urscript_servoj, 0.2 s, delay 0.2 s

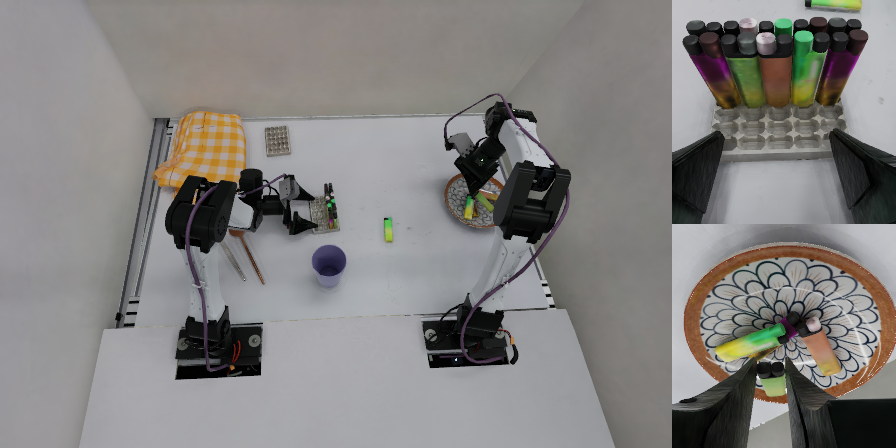R joints -12 122 107 -72 -9 -55, 396 -391 79, 6 16 -99, 69 -72 -8, 22. L joints -12 122 48 45 70 28, 361 74 27, 10 -98 -17, -99 -10 0, 90. Camera -153 38 917, 47 -3 -88, -4 -100 2
servoj([-0.2148, 2.1355, 1.8600, -1.2511, -0.1626, -0.9616]) # right
rq_move(198) # right
servoj([-0.2081, 2.1275, 0.8454, 0.7830, 1.2283, 0.4846]) # left
rq_move(16) # left

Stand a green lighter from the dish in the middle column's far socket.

servoj([-0.2143, 2.1348, 1.9851, -1.3919, -0.1608, -0.9608]) # right
rq_move(232) # right
servoj([-0.2131, 2.1317, 0.8402, 0.7443, 1.1986, 0.5027]) # left
rq_move(17) # left
